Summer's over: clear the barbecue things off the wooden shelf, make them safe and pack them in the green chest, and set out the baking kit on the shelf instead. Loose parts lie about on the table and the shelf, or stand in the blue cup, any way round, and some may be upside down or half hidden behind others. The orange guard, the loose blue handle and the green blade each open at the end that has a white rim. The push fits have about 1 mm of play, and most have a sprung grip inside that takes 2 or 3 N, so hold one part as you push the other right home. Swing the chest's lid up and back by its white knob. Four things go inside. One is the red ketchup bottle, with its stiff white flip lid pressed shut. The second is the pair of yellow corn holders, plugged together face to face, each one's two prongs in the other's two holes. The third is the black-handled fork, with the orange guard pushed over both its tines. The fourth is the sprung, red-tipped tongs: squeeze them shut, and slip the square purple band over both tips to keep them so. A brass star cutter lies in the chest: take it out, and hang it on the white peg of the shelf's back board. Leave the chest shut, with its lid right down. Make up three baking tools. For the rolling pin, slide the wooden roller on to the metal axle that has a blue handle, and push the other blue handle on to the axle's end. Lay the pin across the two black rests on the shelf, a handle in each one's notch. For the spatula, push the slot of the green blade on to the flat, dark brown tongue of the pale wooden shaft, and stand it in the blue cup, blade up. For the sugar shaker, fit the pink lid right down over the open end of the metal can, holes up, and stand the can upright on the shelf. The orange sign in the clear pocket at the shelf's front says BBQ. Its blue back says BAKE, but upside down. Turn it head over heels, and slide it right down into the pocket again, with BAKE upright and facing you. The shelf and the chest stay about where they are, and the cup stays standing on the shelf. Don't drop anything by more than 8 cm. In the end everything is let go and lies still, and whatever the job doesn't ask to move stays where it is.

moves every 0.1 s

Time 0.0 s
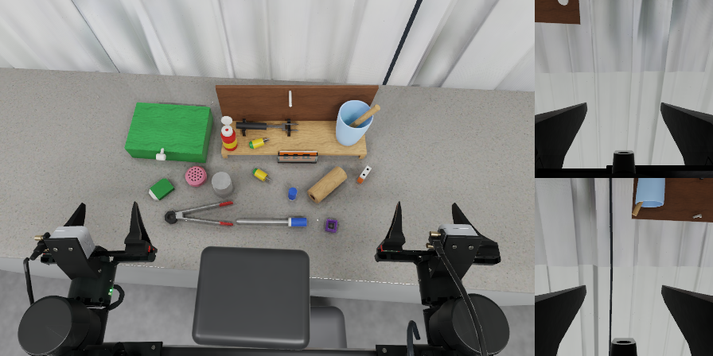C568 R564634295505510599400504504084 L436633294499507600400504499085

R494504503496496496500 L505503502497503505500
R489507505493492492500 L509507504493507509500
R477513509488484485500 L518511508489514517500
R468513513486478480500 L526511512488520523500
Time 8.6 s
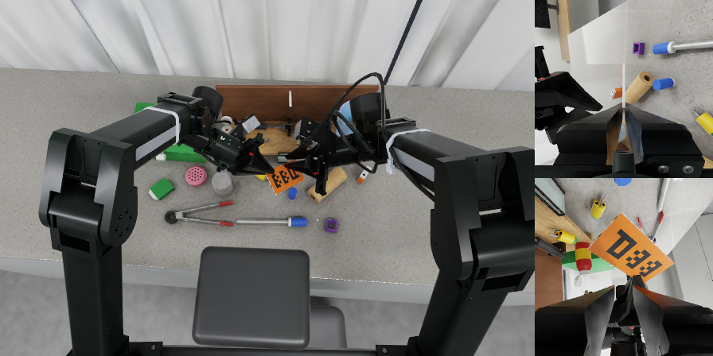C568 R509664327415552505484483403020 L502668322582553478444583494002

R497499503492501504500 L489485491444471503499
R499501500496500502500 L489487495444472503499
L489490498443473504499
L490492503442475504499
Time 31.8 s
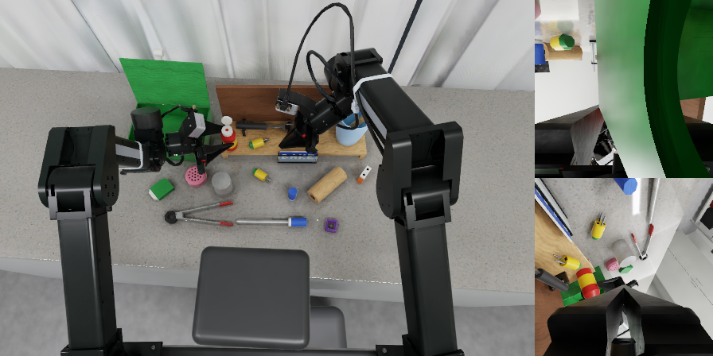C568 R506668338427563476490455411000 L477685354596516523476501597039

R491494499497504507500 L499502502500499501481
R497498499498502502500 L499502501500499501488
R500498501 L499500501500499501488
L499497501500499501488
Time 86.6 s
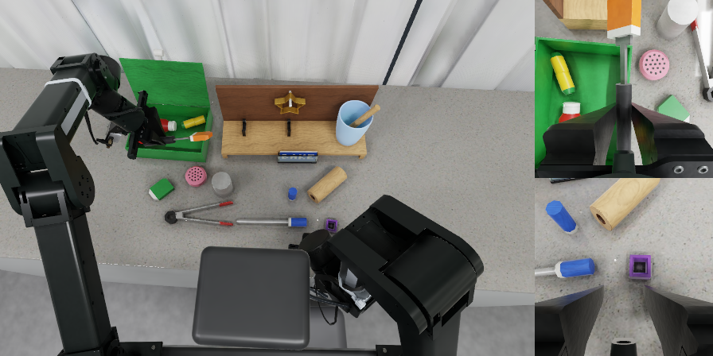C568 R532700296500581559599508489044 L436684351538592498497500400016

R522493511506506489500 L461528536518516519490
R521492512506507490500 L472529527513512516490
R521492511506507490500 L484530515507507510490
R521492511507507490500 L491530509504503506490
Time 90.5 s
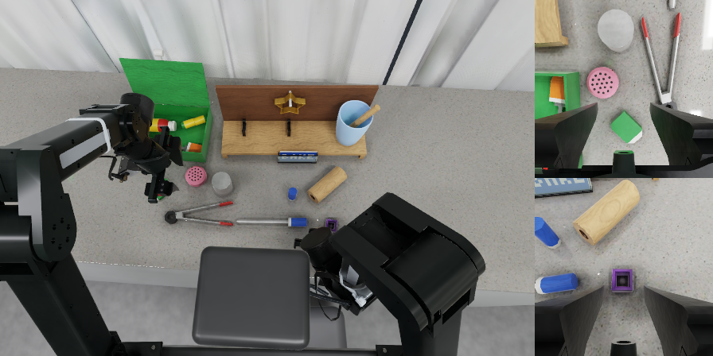C568 R537698299511577563599500484044 L450686324523597500495501400060

L531533459499491501500
L526532467500492500500
L521530473500493500500
L512518486501495500500
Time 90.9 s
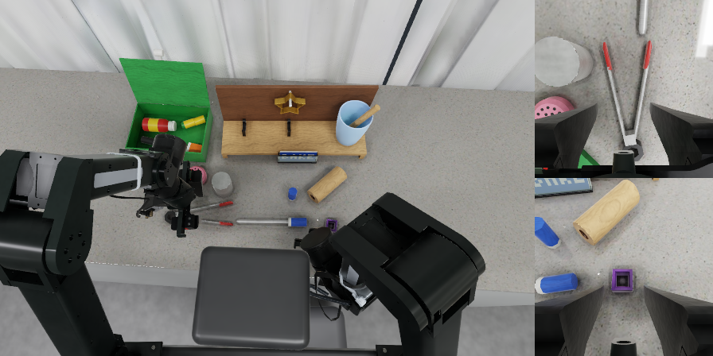C568 R537698299511577563599500484044 L460698310522597500502499400060

L506509493500496500500
L501502499
hold
L499500497
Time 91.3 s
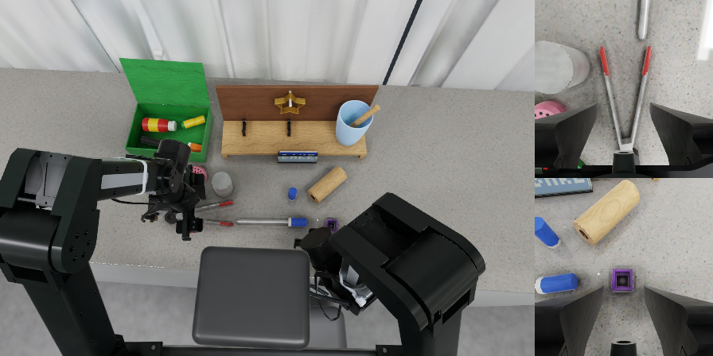C568 R537698299511577563599500484044 L461699310522597501504500400060

L499500497
L499499498
L500499499
hold
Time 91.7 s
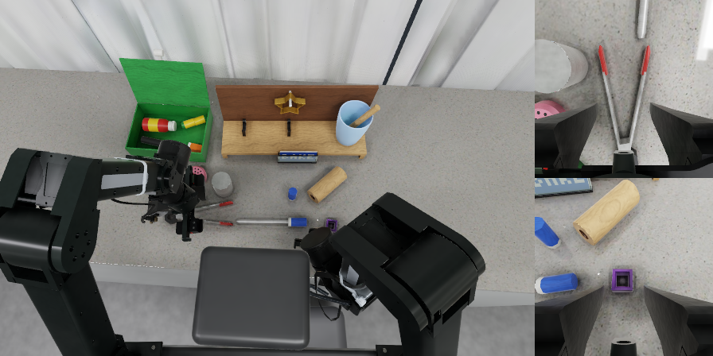C568 R537698299511577563599500484044 L461700310522597501505500400060

hold
hold
R501503502 L501503499
R501505505 L501507499
R501509509 L502512500
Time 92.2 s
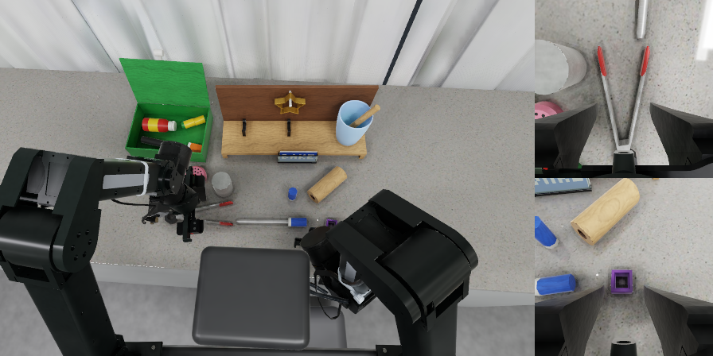C568 R538700301511577563599499484044 L461701309522598500505499400060

R501512511 L503515500
R500510508 L503511501
R499507506 L502507501
R499504503 L501503501501500500460
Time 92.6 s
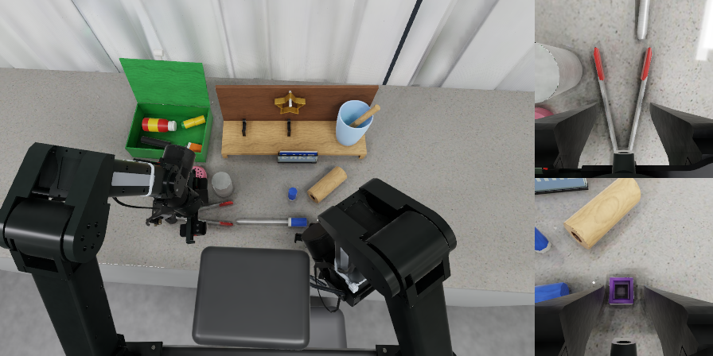C568 R538703303512576564599499483044 L462704309522598500505499400053

R499502501 L500502501500500500460
L500502500500500500460
L500501500500500500478
L500501500500500500491
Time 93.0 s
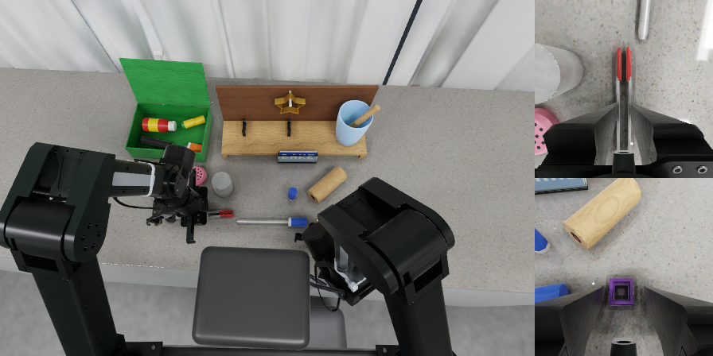C568 R538703304511576564599499484044 L462704309522598501505500400016

L500501500500500500492
L500501500500500500492
R500500500500500501468
R500500500500500500468
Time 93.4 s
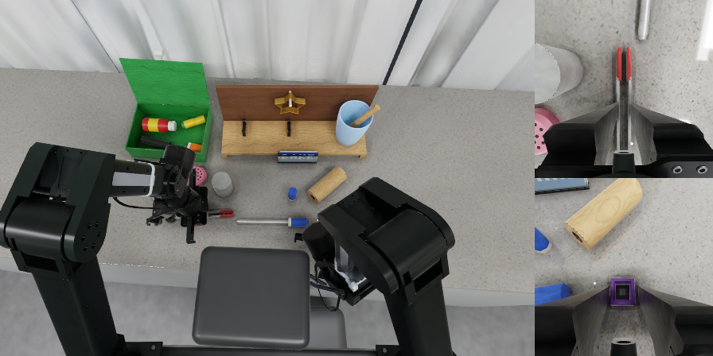C568 R538703304511576564599500484028 L462704309522598501505500400016

R501500500500500500481
R501500499499500500488
R500500499499500500488
R500500499499500500488
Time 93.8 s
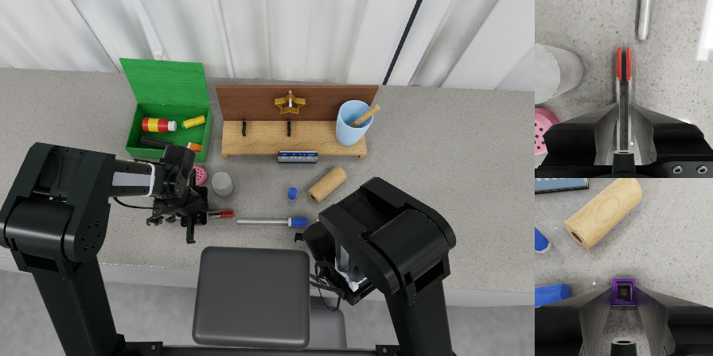C568 R538703304511577563599500484025 L462704309522598501505500400016

hold
hold
R499493500500500501490
R498486501
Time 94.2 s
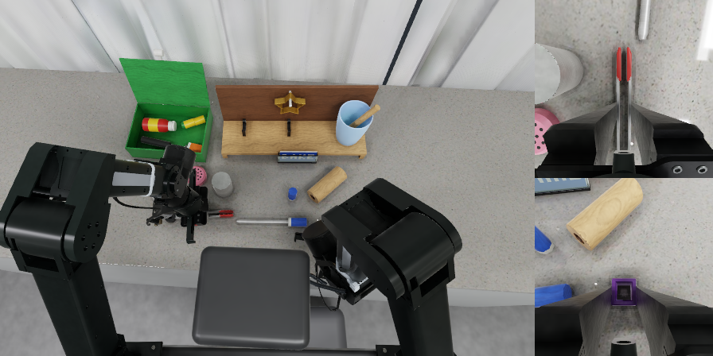C568 R537702304510577563599500484025 L462704309522598501505500400016

R491477504503503514490 L500496500
R484473505504506526490 L500491500
R470467511505509543490 L507479502498501498490
R459463516505510555490 L514467504496503496490
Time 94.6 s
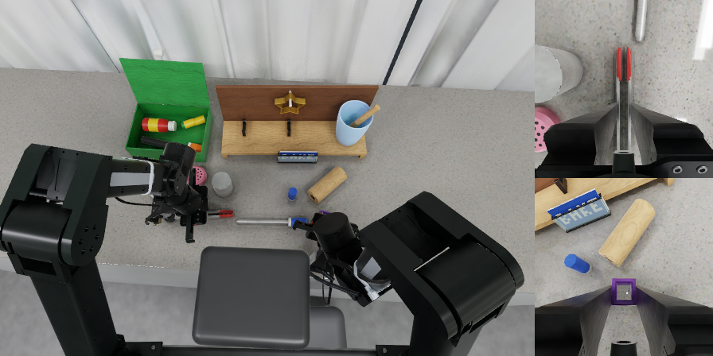C568 R530691307487573567590537477025 L463701310522597498504498400016

R452458519503507561490 L530456507491505492490
R449453519502503563490 L541451506487506489490
R452453517500498558490 L544450503484506487490
R456455515499495552490 L542453498482505488490
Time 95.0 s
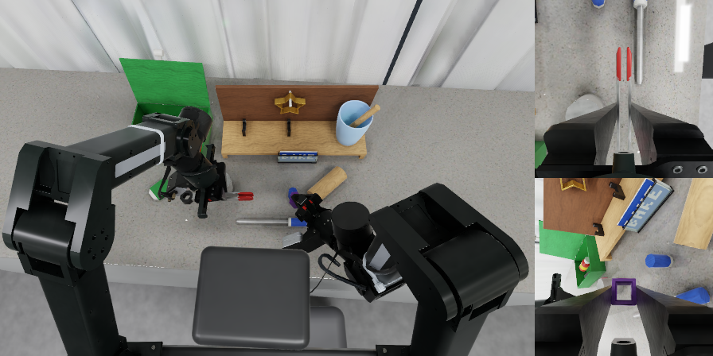C568 R513677313443548567541587473025 L477684315534593484496484401016

R466468511500495534490 L529466495486504492490
R475480506500496520490 L518477494491503494490
R485491503500499509490 L508488495495501497490
R490495502500500505490 L504492498498500498490
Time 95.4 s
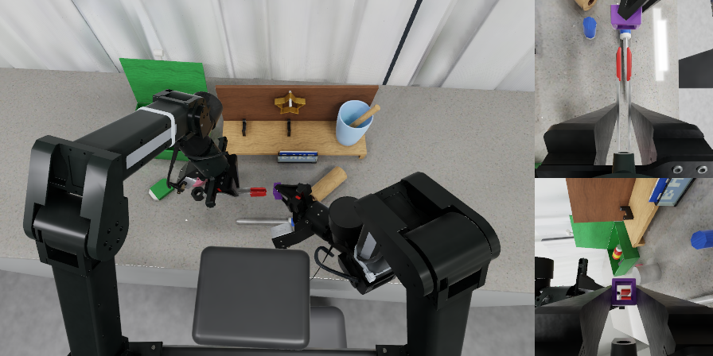C568 R504672315431534564521594473025 L483677314538589474492475404016

R496496502 L502494499
R499497503 L502494499
R500497503 L502495499
R500497503 L502495500
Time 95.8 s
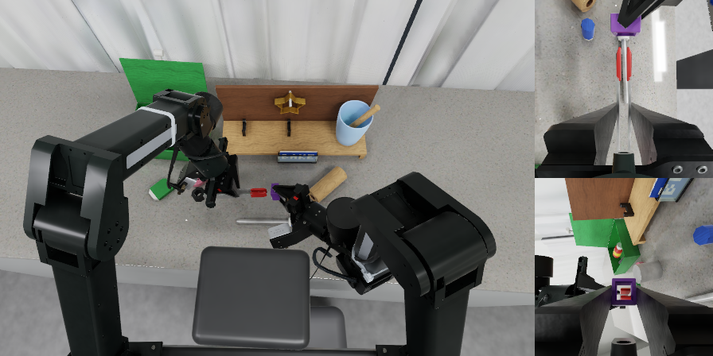C568 R504672314431534564521594473025 L484677314539588473492474404016

R500496503 L501496501
R500496503 L501497501
R500497502
R500498501
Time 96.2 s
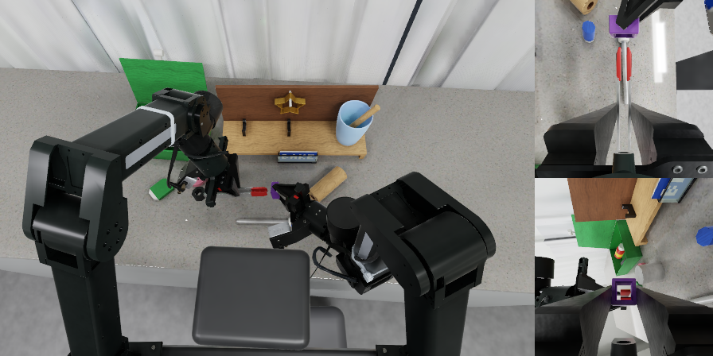C568 R504671315431533564519594473025 L484676314539588473492474404016

hold
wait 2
R499501500
R499502499
R498503499500499501490
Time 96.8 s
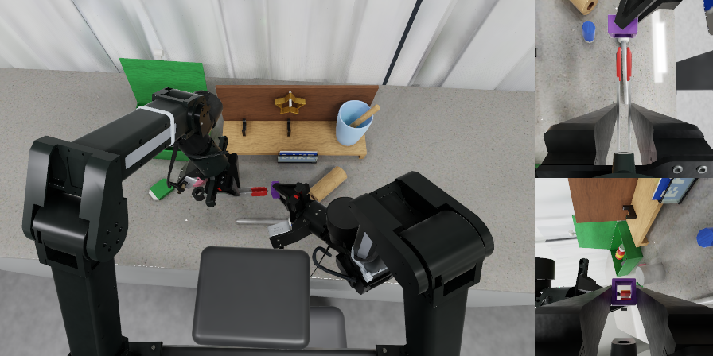C568 R504671315431532565519595473025 L484676314539588473492474404016

R498503499
R498501499
R498500498
R497501498
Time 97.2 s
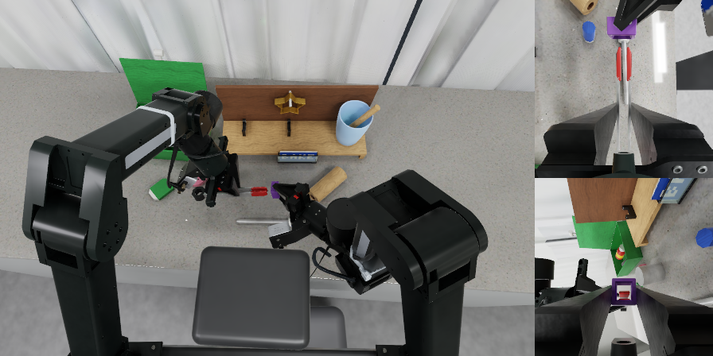C568 R504672315431531565518595474025 L484676314539588473492474404016

R496501498
R496501499
R496501500
R496502500
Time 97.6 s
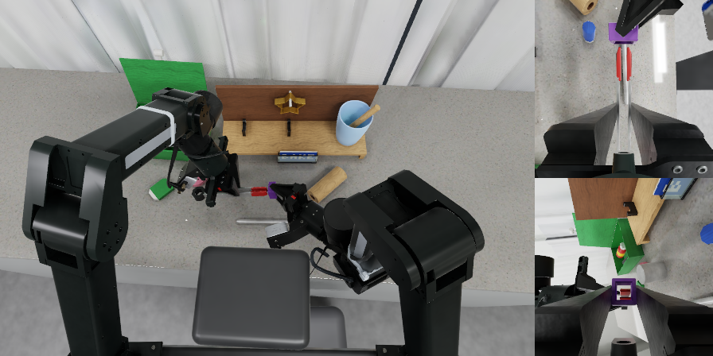C568 R502672315430531564518595474025 L484676314539588473492474404016

R496503499
R496503499
R495502500
R496502500
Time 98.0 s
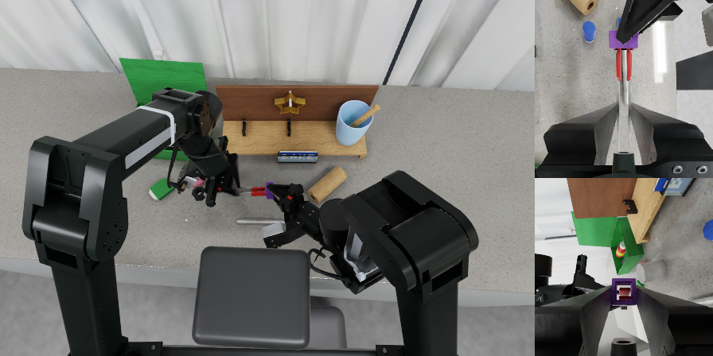C568 R501672315430531565518595474025 L484676314539588473492474404016

R496503500
R496502499
hold
hold
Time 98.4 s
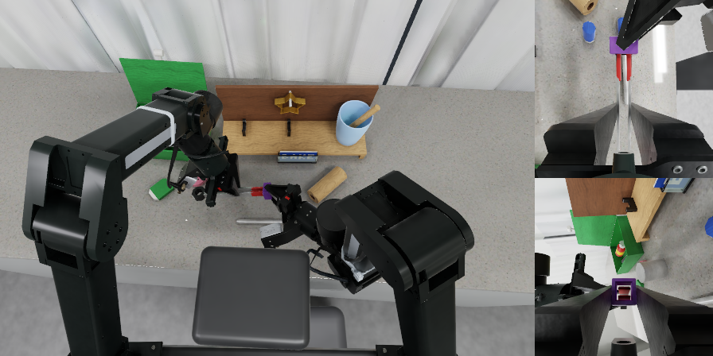C568 R499673315430531564518595474025 L484676314539588473492474404016

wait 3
R498501500500499501490
R496501500
R491501500
R487501500
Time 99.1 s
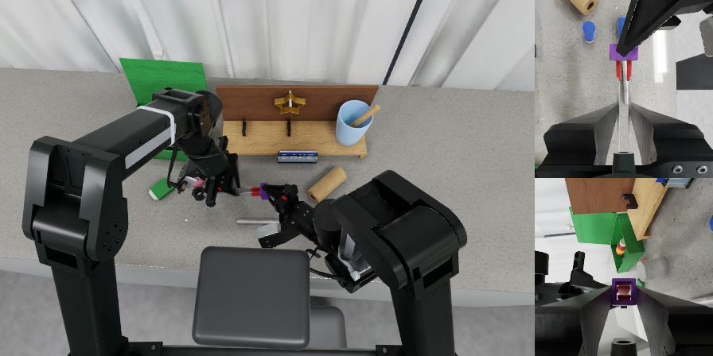C568 R497673315429531564518595474025 L484676314539588473492475404016

R488502500
R490502501
R493502501
R496501500
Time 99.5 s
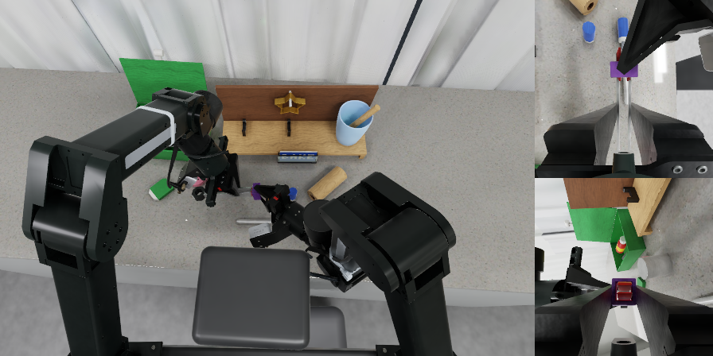C568 R494674315429531564518595474025 L484676314539588473492474404016

hold
hold
hold
hold
R500501500500500500514
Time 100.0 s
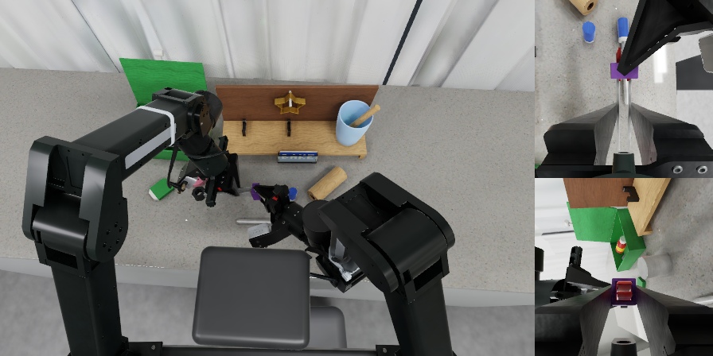C568 R493674315429531564518595474026 L484676314539588473492474404016

R500501500500500500512
R500500500500500500508
hold
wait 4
R504498497
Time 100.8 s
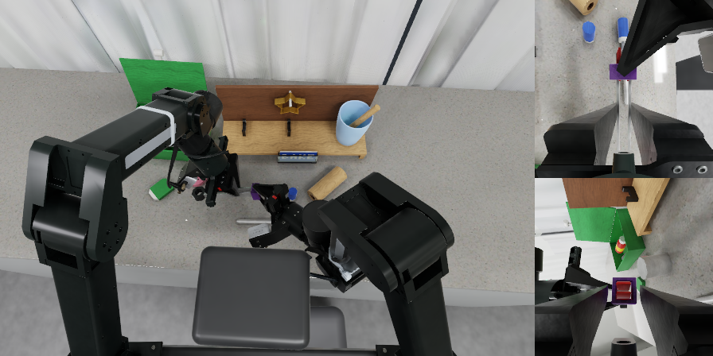C568 R493674315429531564518595474035 L484676314539588473492474404016

R508497493
R515494485 L495501505
R520492480 L491501510502500500490
R517492482 L477502526507499502490
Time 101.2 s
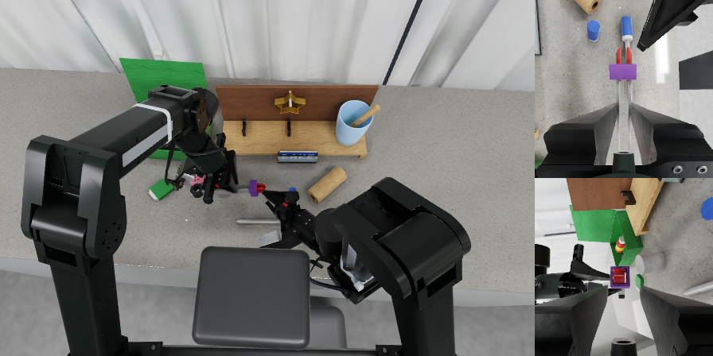C568 R499672310430531564518595473035 L482676317540588475492477403016

R512493486 L465503539510498503490
R506496492 L456504549513497504490
R502498496 L453504552513498505490
R501499497 L454506552513498506490
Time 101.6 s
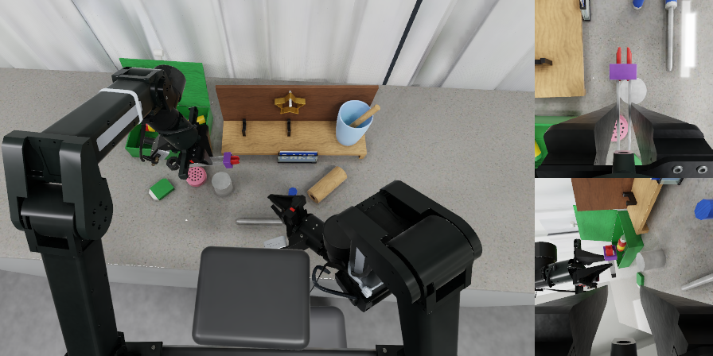C568 R501670308430530564517595474035 L466676335537593491497492400016

R501500497 L454507551512498507490
R500500497 L453511551512498507490
R500500498 L453513551512498508490
L459521545510498508490
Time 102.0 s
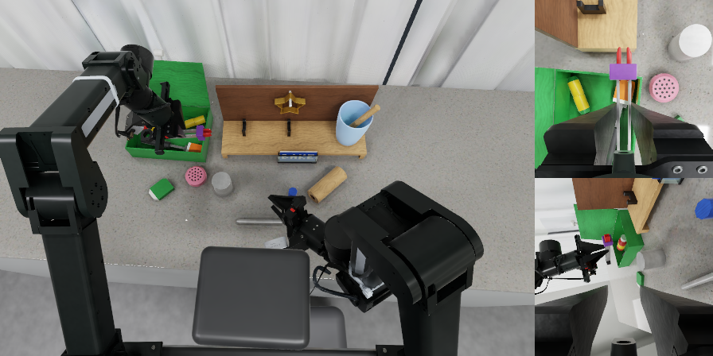C568 R501670308429530564517595474035 L448680354529595507501507400016

L465527539508498507490
L478531524505499505490
L487531512503500503490
L495528507502501502490
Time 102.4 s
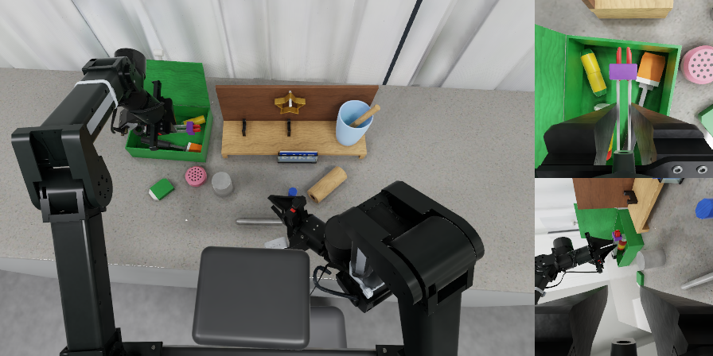C568 R502670307429530564518595474035 L441690361524596512502511401016

L498527505
L498522502
L498516502
L498510503
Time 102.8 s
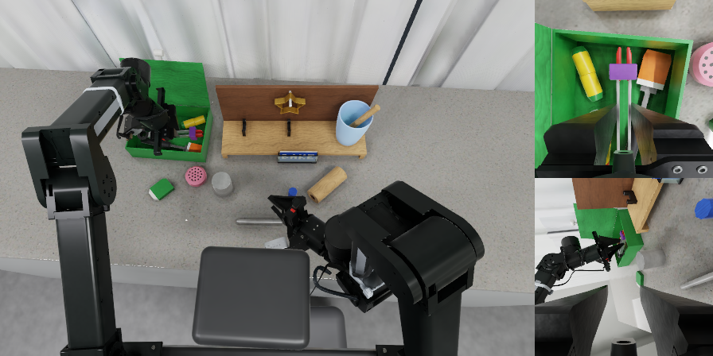C568 R502670307429531564518595474035 L441696362524596512502512401016

L498507503
L498505502501500501514
L498505501501500501509
L498504502501500501505
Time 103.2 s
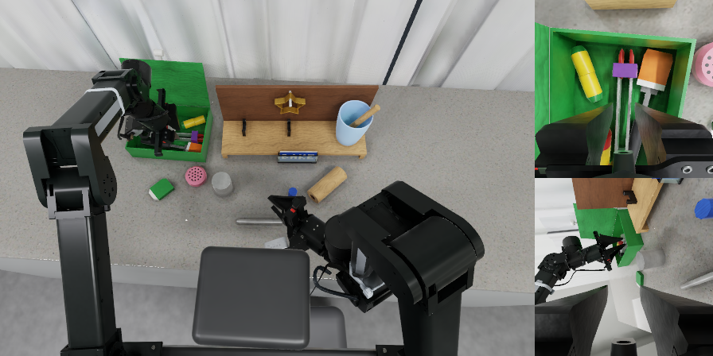C568 R502670307429531564518595474035 L441697362524596512502512401025

L498503502
L498502501
L498502501
L499502500
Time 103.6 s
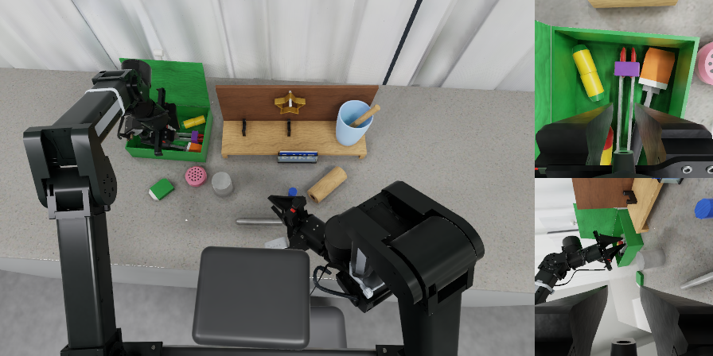C568 R502670307429531564518595474035 L441698362524596513502513401025

hold
L499499499
L498497499
L497485501503504502500
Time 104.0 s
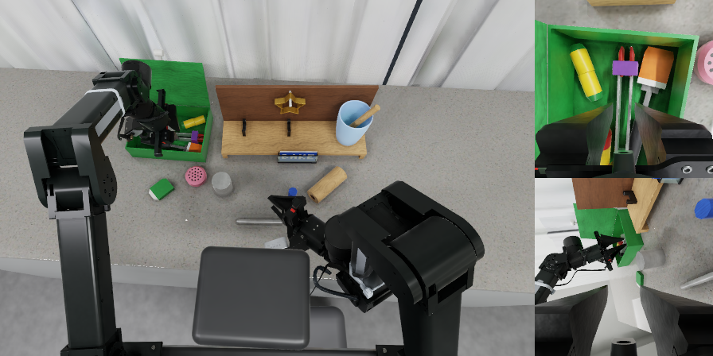C568 R502670307429531564518595474035 L440698362523596513501513401025

L495473504507509503500
L496459513518522507509
L496452520526533512509
L497448527532541518514
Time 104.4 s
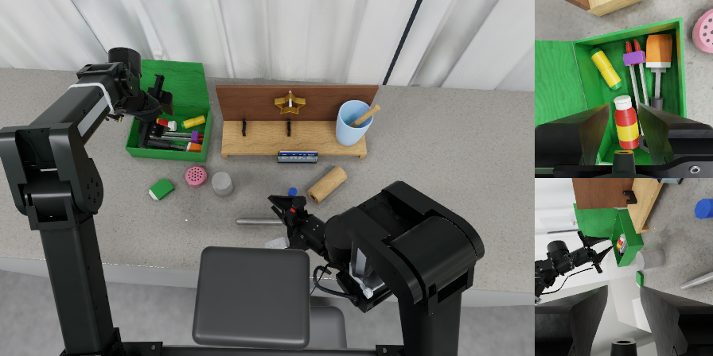C568 R502670307429531564518595474035 L438684366519594528470532410034

L499445531535544522510
L500446532535544527507
L500446532535543530500
L500448532535541534500
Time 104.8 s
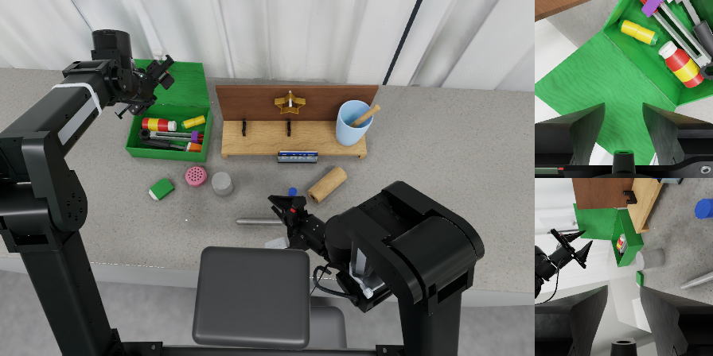C568 R502670307429531564518595474035 L437666376512582557419541458043

L500449532535539537500
L500459529531532536500
L501468526528526533500
L502480517519517522500
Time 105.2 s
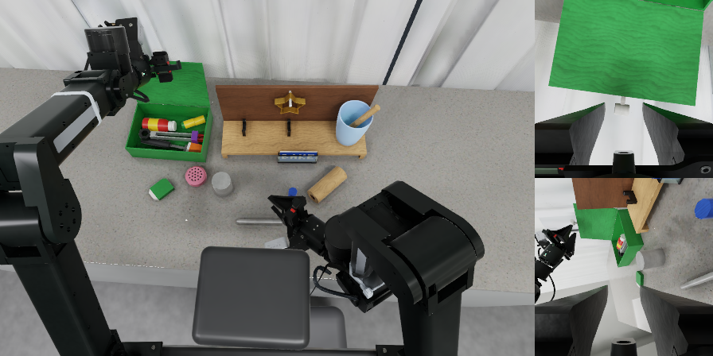C568 R502670307429531564518595474035 L436655385507563577400509502043

L502486511512510512500
L502489506506504505500
L503492503504502501500
L503493502
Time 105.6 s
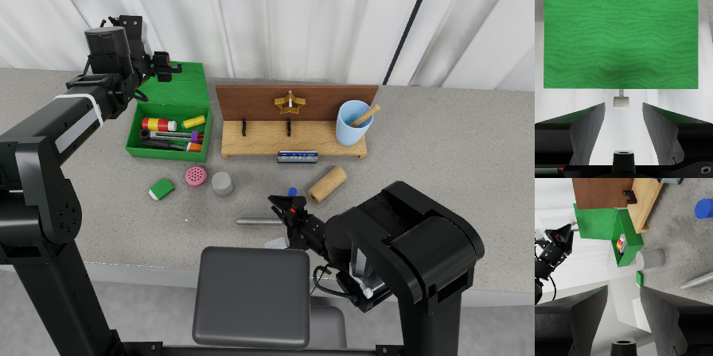C568 R502670307429531564518595474035 L436654386506559580400500507043

L503493502
L503492503
L503494502
L503496501
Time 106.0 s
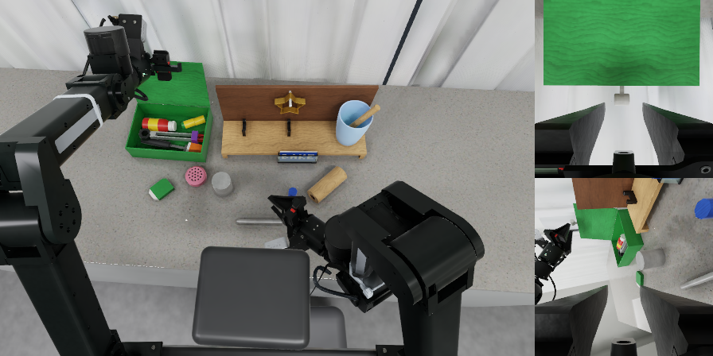C568 R502670307429531564518595474035 L436652387507558581400501508043

L502497500
hold
hold
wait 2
R502503500497500499500 L500503504
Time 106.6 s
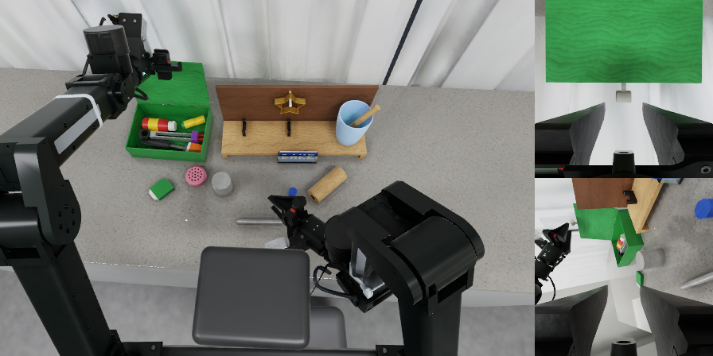C568 R502670307429531563518595474035 L437652387507557582400501508043

R504505500494500498500 L501505508
R507509499487501497500 L501509512
R509512498482502497500 L502514514
R511515498478504497500 L501513511
